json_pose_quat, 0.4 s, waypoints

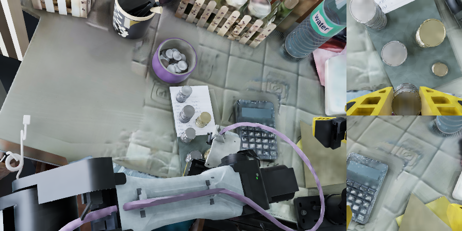R 190 -347 146, 60 19 -78, 30 -96 0, 93. L 93 -65 59, 32 -12 -94, -32 -95 1, 25. Camera 4 192 722, 30 -29 -91, -9 -96 27
{"right": {"position": [0.190, -0.347, 0.146], "rotation": [0.052, -0.932, -0.141, -0.330], "gripper": 0.093}, "left": {"position": [0.093, -0.065, 0.059], "rotation": [0.032, 0.972, -0.160, 0.167], "gripper": 0.025}}

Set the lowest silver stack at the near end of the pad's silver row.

{"right": {"rotation": [0.052, -0.932, -0.140, -0.330], "gripper": 0.094}, "left": {"position": [0.092, -0.066, 0.052], "rotation": [0.016, 0.972, -0.147, 0.183], "gripper": 0.000}}
